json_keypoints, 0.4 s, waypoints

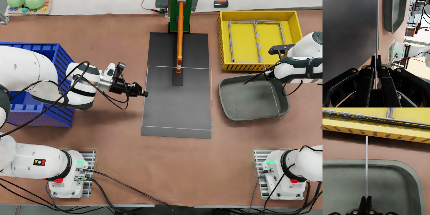R 434 -505 116, 9 3 -100, 9 -100 -2, 4. L 327 138 172, -12 -88 -47, -3 -47 88, 6. Camera -48 32 1041, 33 3 -94, 0 -100 -3
{"right": {"points": [423.3, -507.7, 235.1, 432.6, -492.7, 115.8, 434.7, -516.4, 115.4]}, "left": {"points": [341.3, 243.3, 227.8, 326.4, 132.1, 183.1, 327.1, 144.4, 160.0]}}

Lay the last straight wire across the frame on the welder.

{"right": {"points": [405.5, -422.9, 308.2, 414.6, -412.5, 188.5, 415.2, -432.6, 188.5]}, "left": {"points": [341.1, 243.2, 227.7, 326.4, 133.4, 180.4, 326.9, 142.8, 162.7]}}
